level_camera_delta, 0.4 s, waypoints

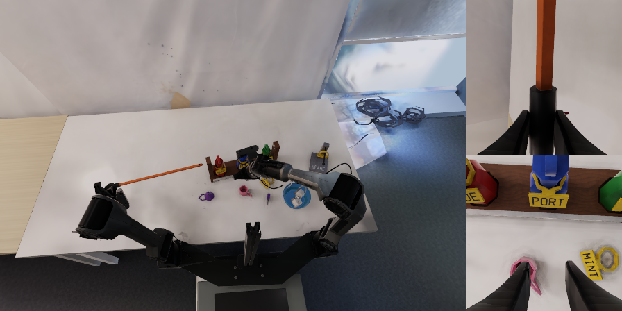R 49 892 454, -12 93 36, 94 0 33, 29. L -524 912 401, -14 43 89, 12 90 -42, 20. Camera 1031, -2 86 52, 100 3 0

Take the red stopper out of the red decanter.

R400478543513507504499 L500500500500500500480
